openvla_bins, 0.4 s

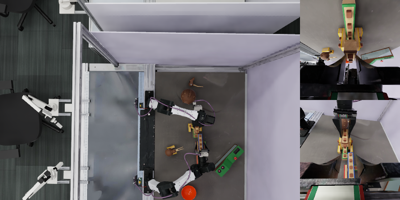R 370 314 1842, -2 -96 27, 99 -4 -10, 50. L 348 191 1867, 5 26 96, 100 -6 -3, 31. Camera 2009, -3 -2 -100

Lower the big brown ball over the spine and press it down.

128 125 131 127 128 128 143 128 128 128 128 128 128 0
